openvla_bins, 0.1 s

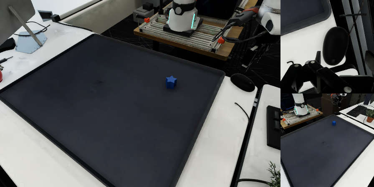R 409 -105 595, 6 64 76, 79 -50 35, 78. Camera 488, -6 -66 -75

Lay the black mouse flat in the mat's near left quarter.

128 128 128 128 128 128 226
